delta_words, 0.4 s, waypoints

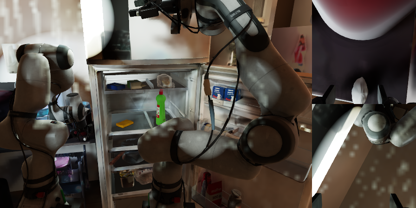R -87 -110 787, -97 11 20, -13 46 -88, 89. L -493 638 1231, -1 96 29, 91 -12 41, 60. Camera 812, 0 30 95, 100 0 0

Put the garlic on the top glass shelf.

R tipaway 0 L near 1 tipaway 0 close 43
